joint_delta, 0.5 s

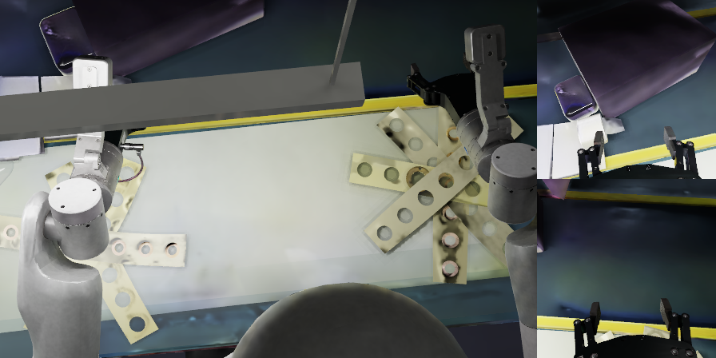R joints -9 21 0 -126 29 60 -12, 464 -233 167, 82 8 -57, 13 -99 4, 71. L joints 6 20 3 -125 -29 61 11, 463 235 164, 81 -9 -59, -12 -99 -1, 71. Camera 113 51 1118, 21 -2 -98, -9 -100 0

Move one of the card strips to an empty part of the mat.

R482684514529517453668500 L529670471511473473352500
